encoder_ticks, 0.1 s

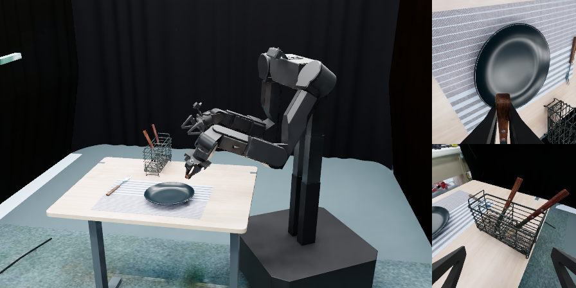R joints 1 5 -1 -114 -6 0 42, 449 -217 183, 95 3 -32, 3 -100 -1, 99. L joints 37 -9 -18 78 39 65 -75, 558 182 123, 40 -24 -88, 65 -61 46, 13. Camera 987 1689 829, -32 -88 -34, -94 34 0
2055,2103,2038,752,1983,2049,2528,99,2467,1951,1841,2937,2493,2787,1196,13

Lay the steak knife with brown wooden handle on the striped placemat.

2055,2103,2038,752,1983,2049,2528,99,2498,1907,1812,2862,2561,2815,1203,0
